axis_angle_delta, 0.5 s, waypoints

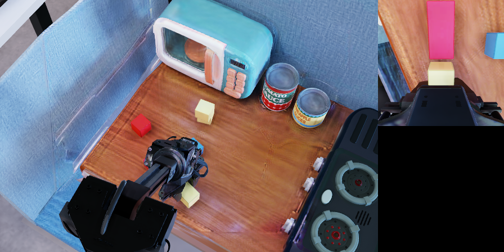R 239 58 41, 0 2 -100, 97 -23 0, 28. Camera -14 -125 870, 39 26 -88, 55 -83 0

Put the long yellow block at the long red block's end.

position: 0.1 -0.3 0.0; rotation: -0.49 0.36 0.80 1.0; gripper: 1.5
